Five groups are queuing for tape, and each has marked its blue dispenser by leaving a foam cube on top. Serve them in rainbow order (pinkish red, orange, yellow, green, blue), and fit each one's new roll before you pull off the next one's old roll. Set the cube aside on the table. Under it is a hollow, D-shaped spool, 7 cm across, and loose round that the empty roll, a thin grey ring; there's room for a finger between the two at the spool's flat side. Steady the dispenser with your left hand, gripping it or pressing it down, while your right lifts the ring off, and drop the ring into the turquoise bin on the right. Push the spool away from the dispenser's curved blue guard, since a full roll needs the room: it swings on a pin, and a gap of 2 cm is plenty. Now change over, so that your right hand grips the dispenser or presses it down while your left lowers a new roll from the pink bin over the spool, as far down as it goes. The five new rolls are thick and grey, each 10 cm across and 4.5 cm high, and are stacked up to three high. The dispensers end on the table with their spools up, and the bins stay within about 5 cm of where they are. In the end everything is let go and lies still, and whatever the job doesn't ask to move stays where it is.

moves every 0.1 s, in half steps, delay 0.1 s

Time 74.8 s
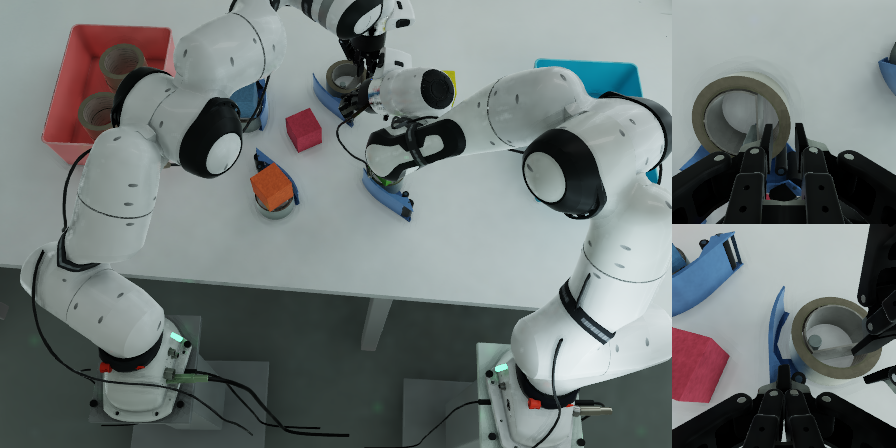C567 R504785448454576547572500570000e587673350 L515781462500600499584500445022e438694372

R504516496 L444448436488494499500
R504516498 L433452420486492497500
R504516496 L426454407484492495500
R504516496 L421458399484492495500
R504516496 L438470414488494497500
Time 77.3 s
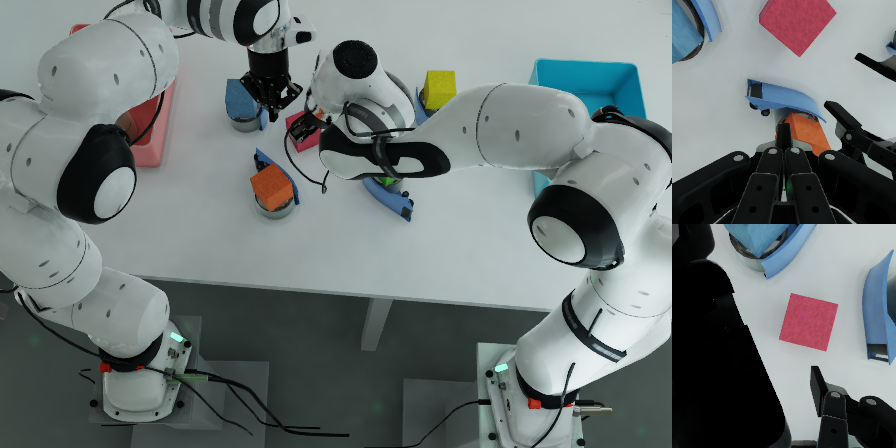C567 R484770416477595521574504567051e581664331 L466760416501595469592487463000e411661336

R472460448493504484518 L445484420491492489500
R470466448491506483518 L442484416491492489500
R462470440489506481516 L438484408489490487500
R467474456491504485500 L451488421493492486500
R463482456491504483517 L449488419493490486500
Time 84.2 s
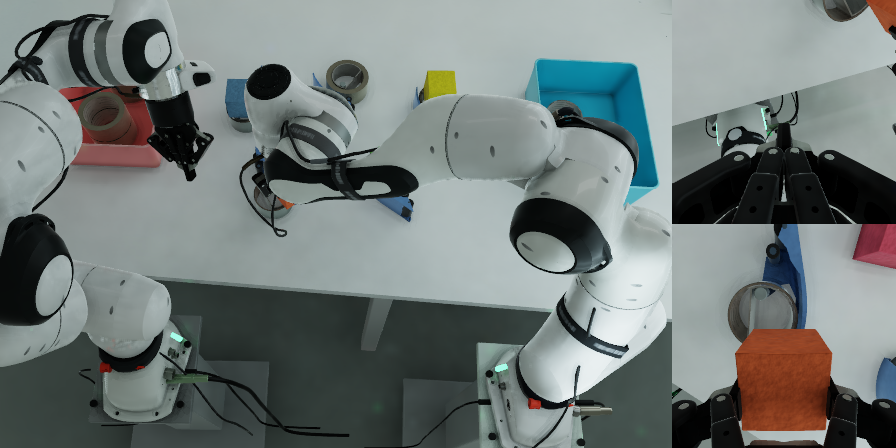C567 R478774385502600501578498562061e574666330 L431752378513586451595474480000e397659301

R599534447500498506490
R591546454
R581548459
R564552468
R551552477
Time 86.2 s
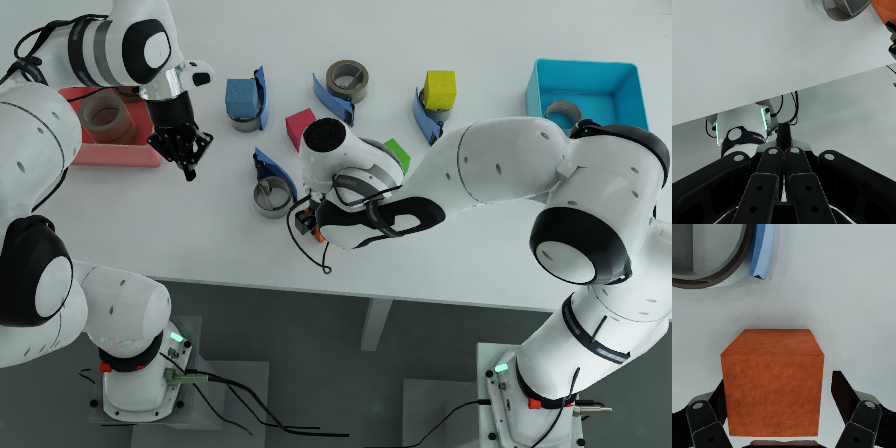C567 R495795376500600500577500564082e579663326 L431752378513586451595474480000e397659300

R506496498
R504474498 L517504521498492504500
R502450498 L537506540499486508500
R500430498 L556514558497480512500
R496418494 L573524577495478512500
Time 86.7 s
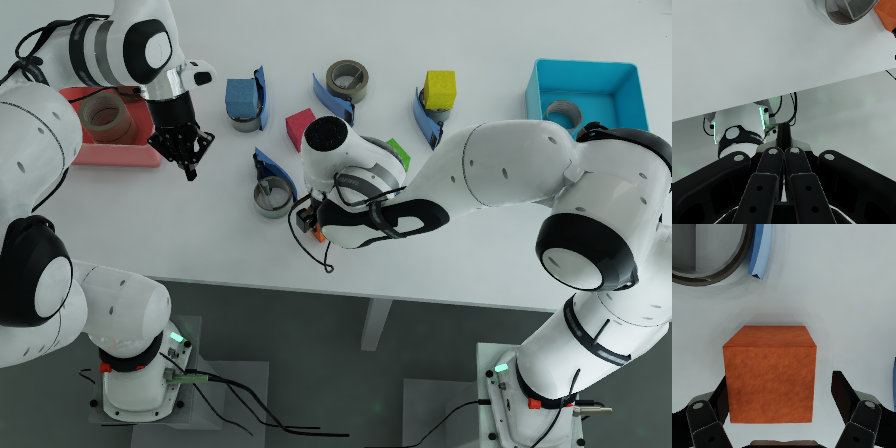C567 R496791377500600502577498564082e581662323 L432752379513587452596478485000e398659302

R492422495494504500500 L580530583493478511500
R464428498494506502500 L586540586491476509500
R438436506492510503500 L588546588491474509500
R422448507492510503500 L586546584490474507500
R404464510490514503479 L584550583490474507500
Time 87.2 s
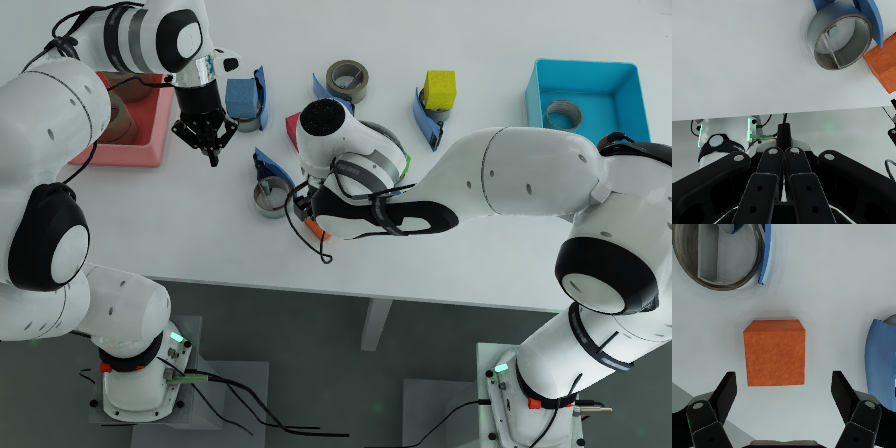C567 R495777378501600505577496564082e584659317 L441756389510588453599488499000e401658313

R391482513490516503479 L584554581490474507500
R385500516490516501481 L581554577490474505500
R377516522490514501476 L577564571490474505500
R375526526492514499480 L573574567490474505500
R380532528492514499481 L568576560490474505500
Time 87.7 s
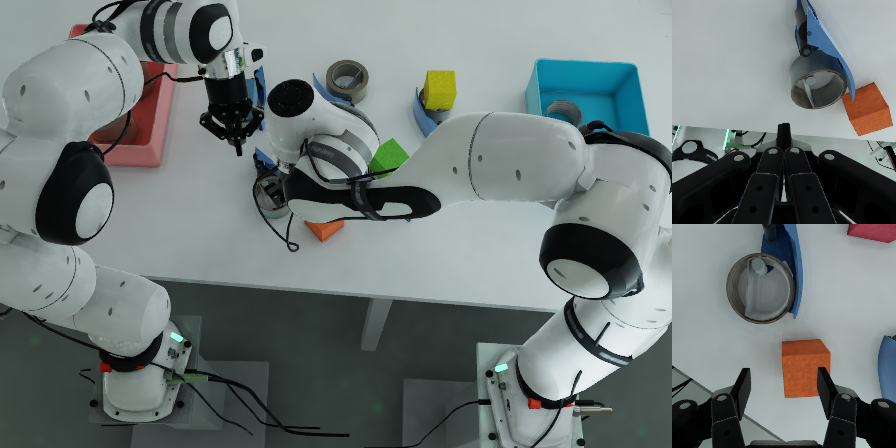C567 R481770379499600503580499560052e579662323 L451764400509588453599497514000e406659328

R386542528494516496477 L555572546492480501500
R398550527494514496480 L544564535494486498500
R409552524496514496481 L536554528494490494500
R423550523496512496500 L530546522496490494500
R439542520498512496500 L529536520496492494500
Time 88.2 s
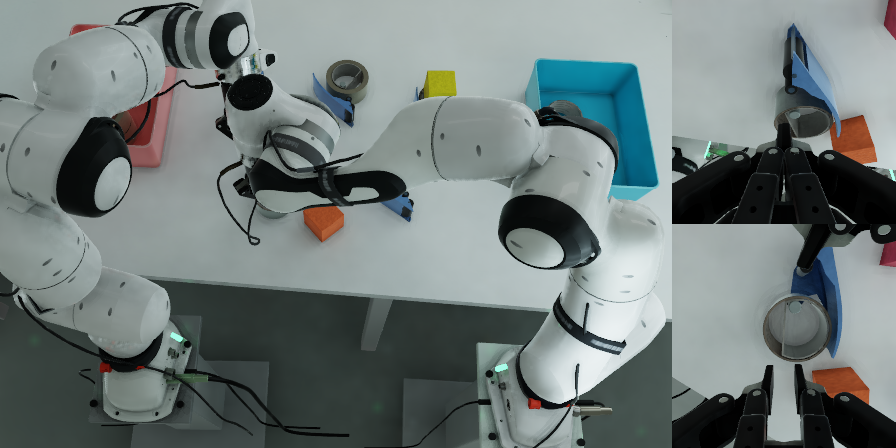C567 R465774382498600501583501556021e570670333 L456775404509587452597503522000e409661338

R455542515498510496500 L527528518495494492500
R467542512498510496500 L527522516495494492500
R475542510500508496500 L527520516495494492500
R477542510500508496500 L527518516497494492500
R477544510500508496500 L527518516497496492500
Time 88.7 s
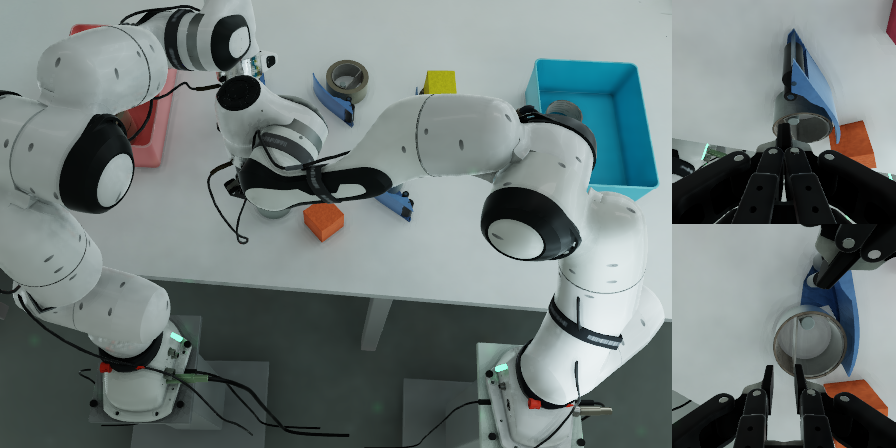C567 R462779384499600500584501554021e566674337 L456776405509587452597503524000e409662339

R475544510500508498500 L523518515496496494500
R473546510500508498500 L515514511496498496500
R471540510500506498500 L507508510
R471534510502506500500 L500502506
R471528510502506500500 L498496502
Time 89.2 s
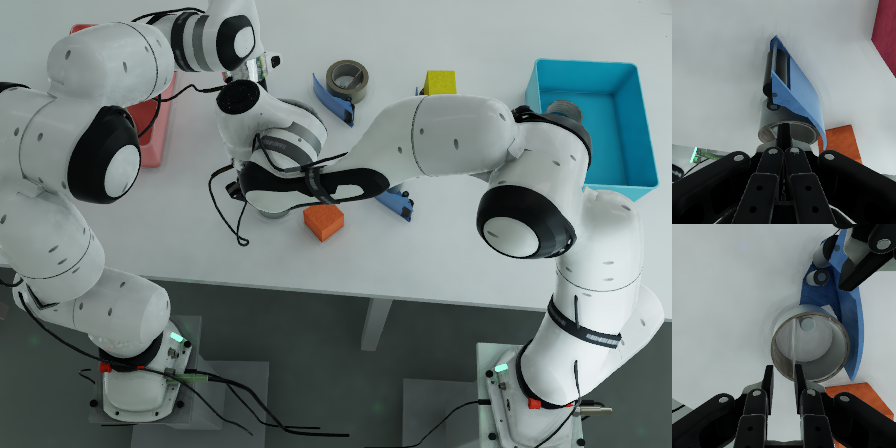C567 R462782384500600500584500554021e565675338 L460779406512586451597501526000e410663343

R473526510502506500500 L496492498
R474526508502508498500 L496492496
R475526510502508498500 L496494494
R476524508 L496494494
R482520505 L495494492
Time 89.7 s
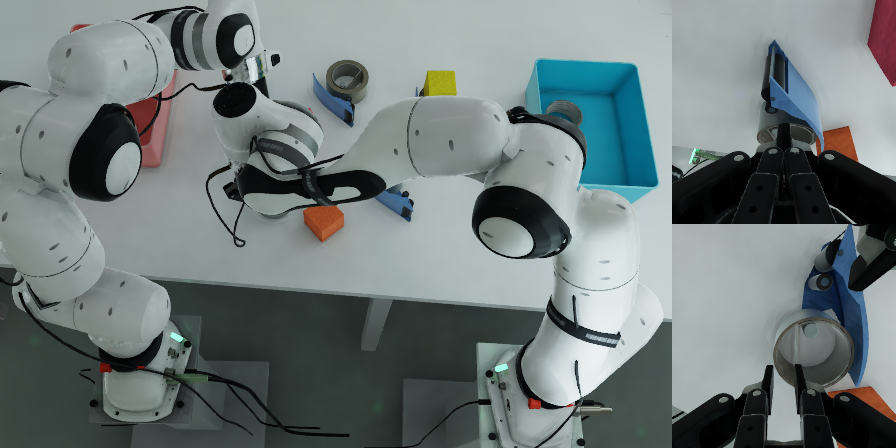C567 R460783384500600501585499552021e563676339 L460779407513586451597501526000e410663344

R490510505 L495494492
R498502504 L495494492
R502494502 L495494492
R506492500 L495496492
R508492495 L496498494
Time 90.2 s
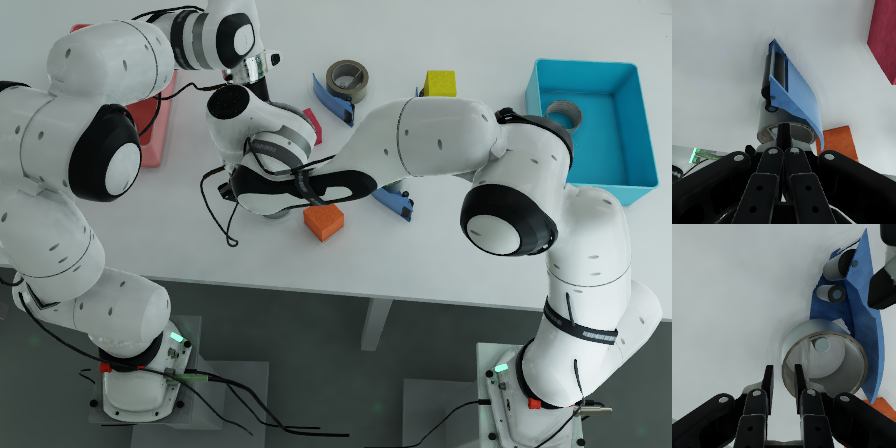C567 R457786385500600501586500551021e561679340 L460779407513586451597501526000e410663344

R510494495 L496500494
R508494495 L498502496
R508494495 L498502498
R506494496
R506494496
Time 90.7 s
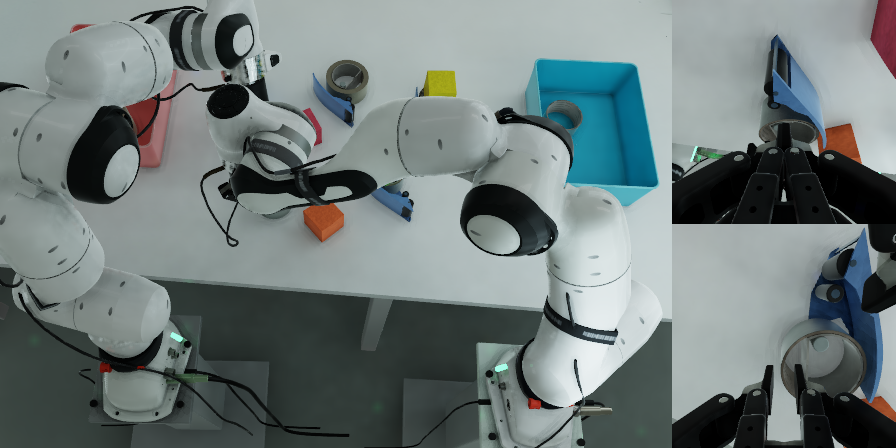C567 R458786385500600500586499551021e561679340 L459778406513586451597501526000e410663343

R506496496
R504498496
R504500496
R504502496
R506502498
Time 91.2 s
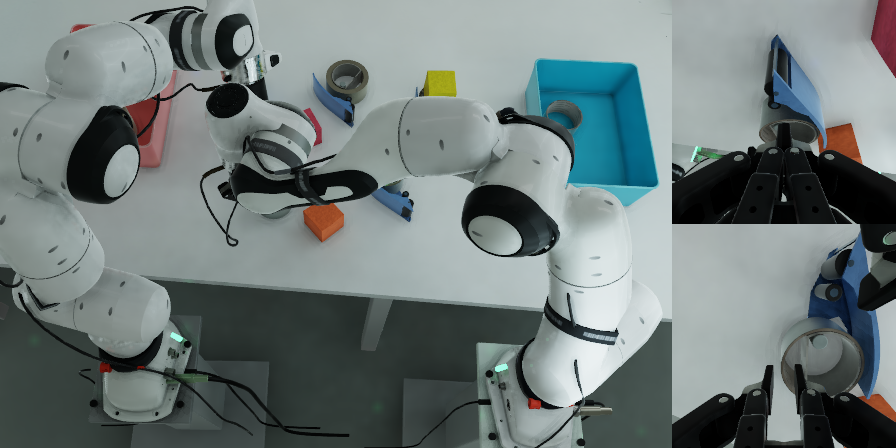C567 R458785385501600501586499551021e561678340 L459778406513586451597501526000e410663343

R504502498
hold
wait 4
R498508502 L498516504
R496514502 L494532506502500498500
R494524502 L494540506
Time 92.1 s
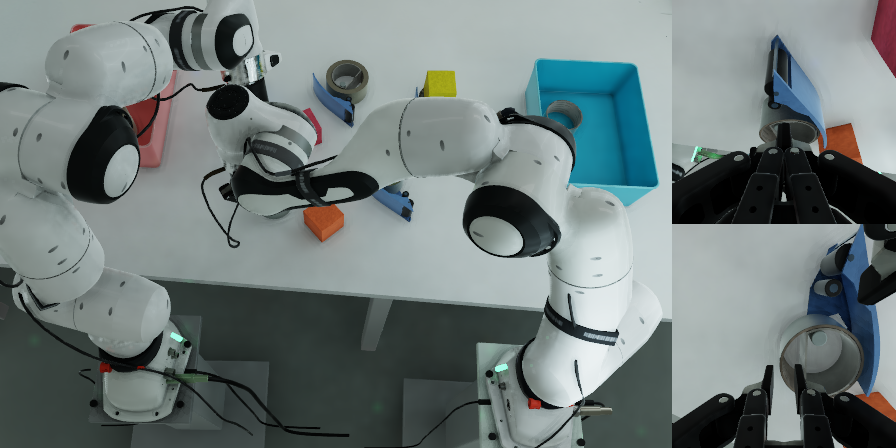C567 R459785384501600501586499551021e561678340 L459779406513586451597500526000e410663343

R494532504 L496544506
R492540507 L500542506
R490546507 L505540508
R489548509 L507534508
R487550509 L507528508
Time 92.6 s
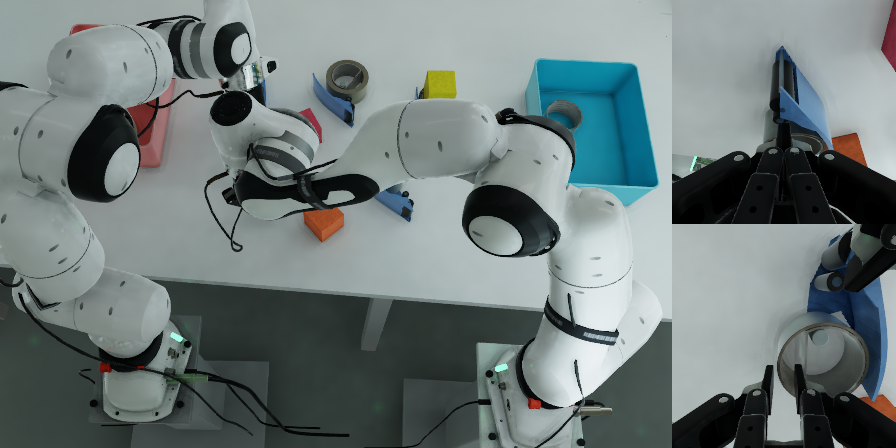C567 R459789384501600501586499551021e561678340 L458783406513587452597500526000e410663343

R487542509 L507522508
R487532509 L507518508
R485522509500500502479 L507516508
R485516509500500502479 L507516508
R485516509500500502481 L507516508
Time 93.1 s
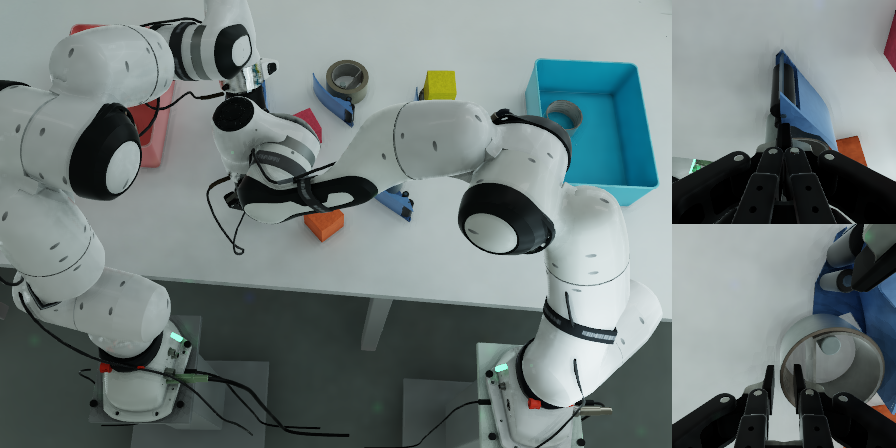C567 R459793384501600500586499551013e560680341 L458784406513587452597500526000e410663344

R488516507500500502494 L507516508
R488514505 L507516508
R488514505 L507516508
R488514505 L505516508
R490514505 L504516506
R490514505 L504516506
R490514505 L504516506
R490514505 L504516506
R490492505 L504516506
R490470505 L504516506
R490452505 L504516506
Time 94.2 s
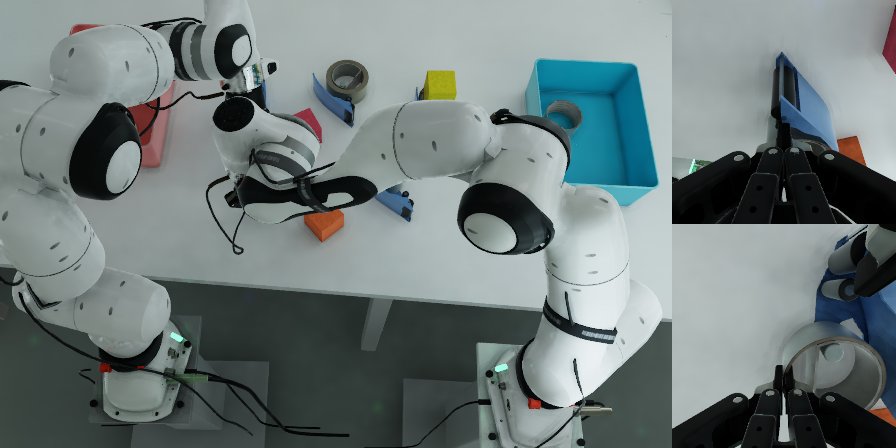C567 R459793384500600501586499551005e560680341 L458784406513587452597499526000e410663344

R494438502 L504516506
R494430500 L504516506
R496434498 L504516504
R500434496 L504516500
R502436494 L504516500
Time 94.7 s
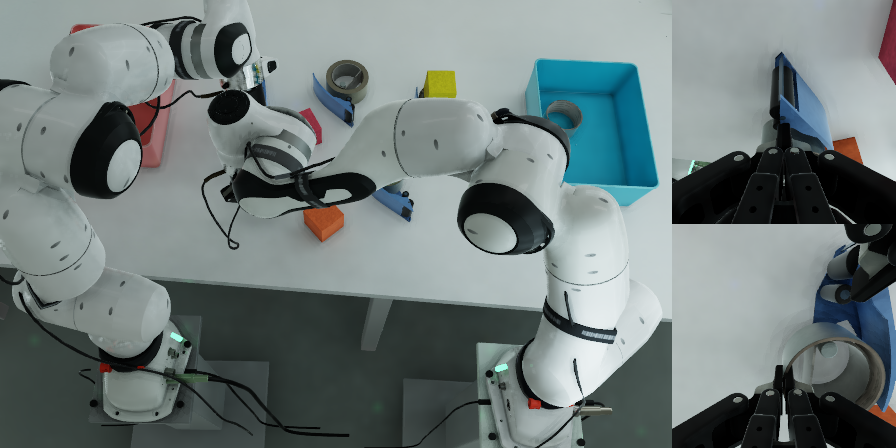C567 R457789385500600501586499551005e560680341 L458784407514587452597499526000e410664345

R504436494 L504516498
R506436494 L504516498
R505438492 L504516496
R505438492 L504516496
R505440492 L504516496
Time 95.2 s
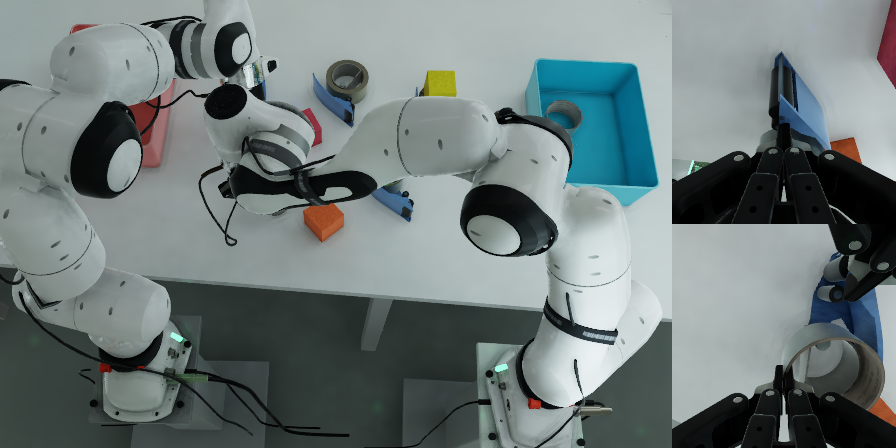C567 R457785386500600502586499551005e561679340 L458784408514587452597499526000e410664345

R507446491 L504516496
R507452489 L504516496
R507458489 L504516496
R507460489 L504516496
R507460489 L504516494
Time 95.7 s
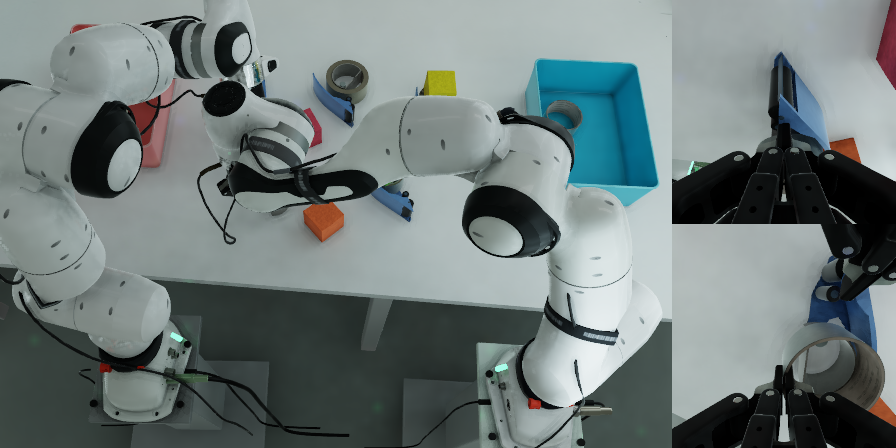C567 R457782386500600502586498551005e561678339 L458784408514587452597499526000e410664345

R507460489 L504516494
R507464489 L504516494
R507476491 L504516494
R509492491 L504516494
R508506493 L504516494
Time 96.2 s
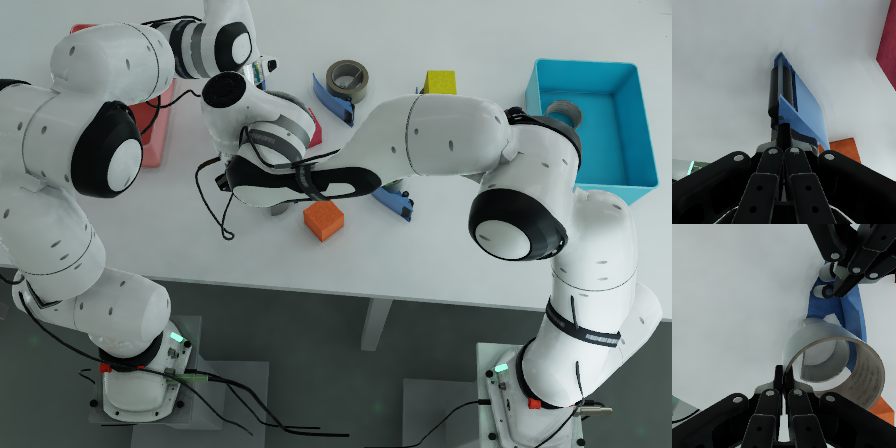C567 R457776385500600502586499551005e562676338 L458784408514587452597499526000e410664345

R506514496 L504516494
R504514496 L504516494
R502512496 L504516494
R498508498 L504516494
R496504500 L504516494
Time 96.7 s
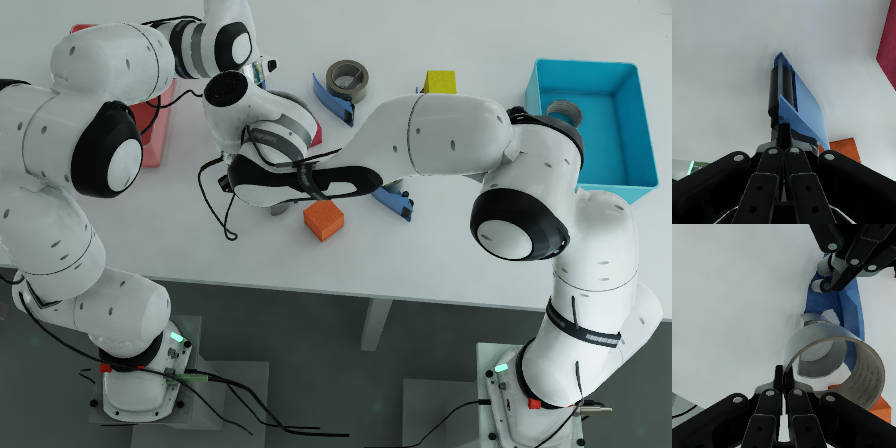C567 R458777385501600501586499551005e563676338 L458784408514587452597499526000e410664345

R494502502 L504516494
R494502502 L504516494
R494502502 L504516494
R494502502 L504516494
R496502502 L504516494
R496502500 L504516494
L504516494
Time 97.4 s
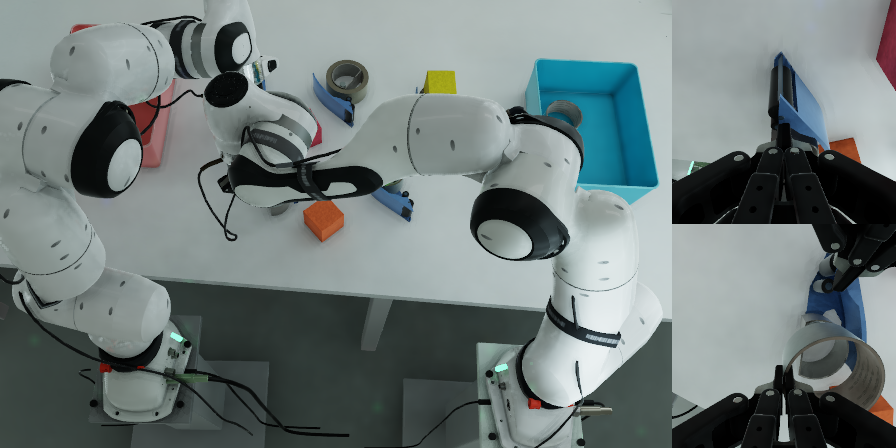C567 R458777385500600501586500551005e563676338 L458784408514587452597499526000e410664345

L504516494
L504516494
L504516494
R512472503500498500496 L504516494
R526444506500496500496 L504516494
R553430509500494500496 L504516494
R579420511500492498496 L504516494
R599424507502492496496 L504516494
R588446498502494496496 L504516494
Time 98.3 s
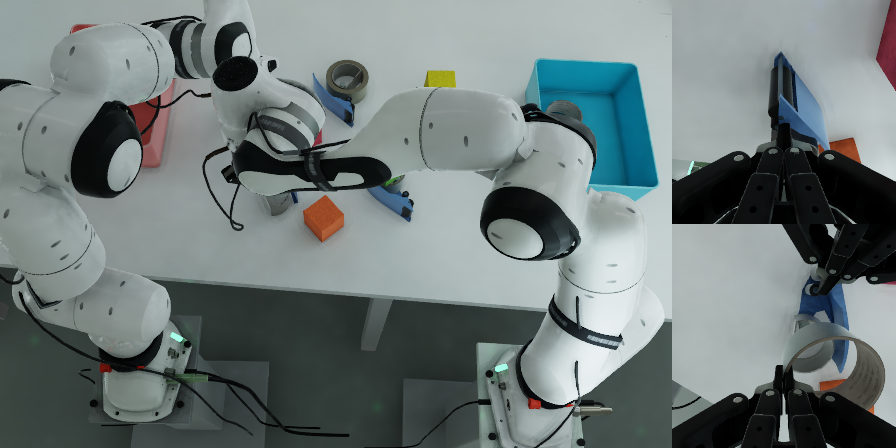C567 R461770387498600499584502554005e567673337 L458784408514587452597499526000e410664345

R596456494502494494496 L504516494
R602464493502492494496 L504516494
R612464497502490496496 L504516494
R594470496502494496496 L504516494
R598468497502494496496 L504516494
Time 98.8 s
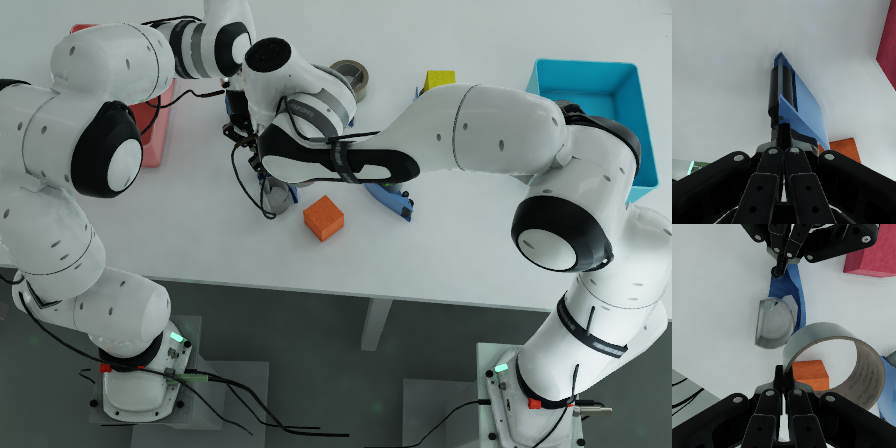C567 R475764389499600499582502558005e575666330 L458784408514587452597499526000e410664345

R600470497504494498496 L504516494
R610470499502492498496 L504516494
R592474498504494498496 L504516494
R596474500504494498496 L504516494
R600474499504494500496 L504516494
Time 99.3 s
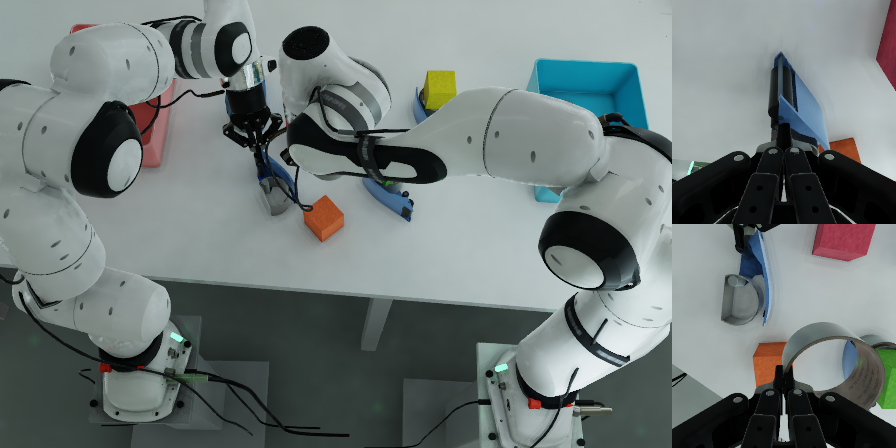C567 R489760391500600498579501561005e582661323 L458784408514587452597499526000e410664345

R608474503504492500496 L504516494
R592476502504494500496 L504516494
R594476500504496500496 L504516494
R596478500504494500496 L504516494
R606478501504492502496 L504516494
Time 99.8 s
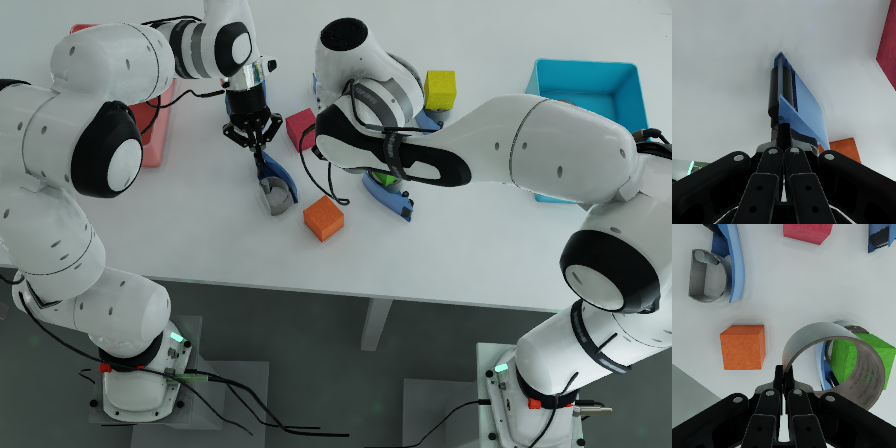C567 R504757393500600499576501565005e588658315 L458784408514587452597499526000e410664345

R588480498504494502496 L504516494
R592480498504496502496 L504516494
R596480498504494502496 L504516494
R604480499502494502496 L504516494
R586482496 L504516494
